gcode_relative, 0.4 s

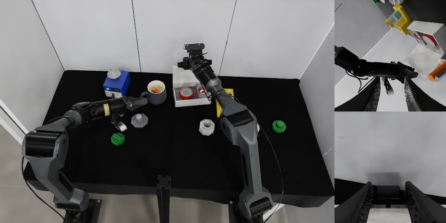R 608 -107 168, 84 12 -54, 14 -99 0, 40. L 349 91 189, 38 -90 -19, 59 40 -71, 30. Camera -243 -19 961, 58 1 -81, 2 -100 0

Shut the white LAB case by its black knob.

T1 G91 G1 X-0.4 Y-0.1 Z0.3 A-0.3 B0.1 C-0.3 S18.3
T2 G91 G1 X0.0 Y0.0 Z0.0 A0.0 B0.0 C0.0 S30.3
